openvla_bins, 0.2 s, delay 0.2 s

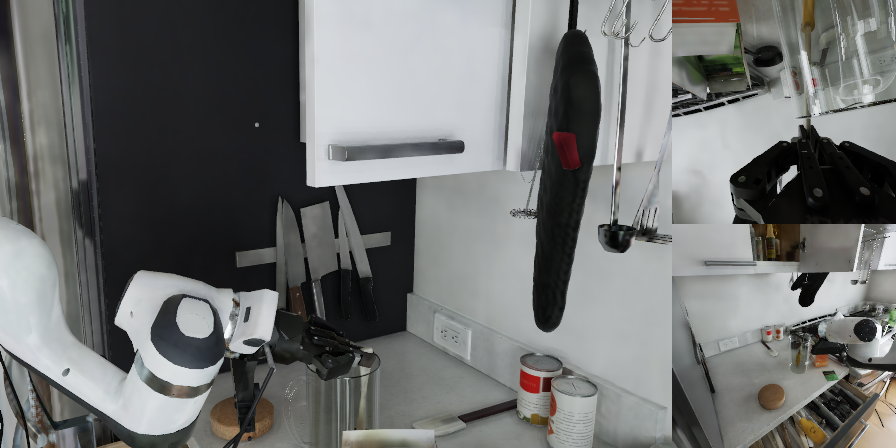R 42 194 856, 89 30 35, -22 -39 89, 8. Camera 590, 0 -98 -21

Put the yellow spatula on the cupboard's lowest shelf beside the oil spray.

127 122 125 132 129 131 0
